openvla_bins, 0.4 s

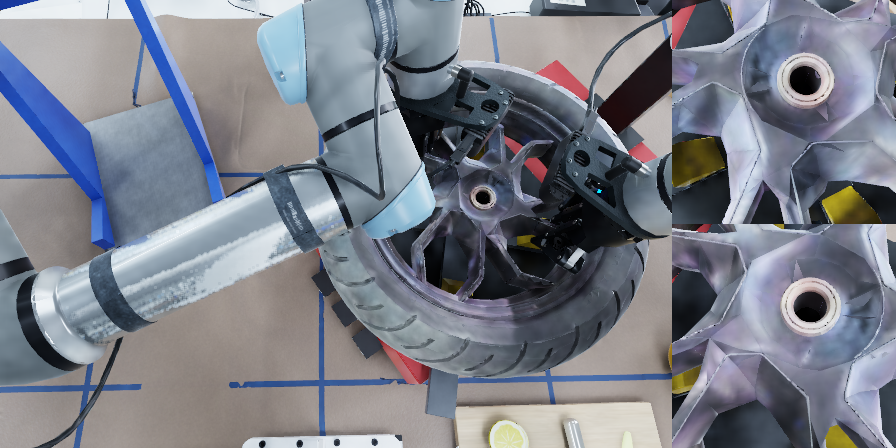R 289 18 605, -18 24 95, 49 -82 30, 14. L 120 -87 636, 15 45 88, -59 76 -28, 14. Camera 794, 1 -33 -94

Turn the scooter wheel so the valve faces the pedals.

130 125 129 127 125 119 0 126 131 127 128 125 118 0
